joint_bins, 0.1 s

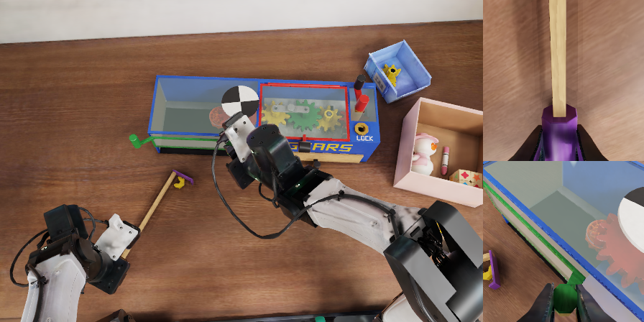R joints 38 98 50 13 -1 -2, 365 38 125, 63 53 -58, 64 -77 0, 16. L joints 22 68 24 -44 3 52, 143 296 25, 6 -3 -100, -49 -87 0, 20. Camera 28 23 885, 37 -1 -93, -5 -100 -1

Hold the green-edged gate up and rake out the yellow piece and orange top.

128 128 128 128 128 128 28 128 129 128 128 128 127 20
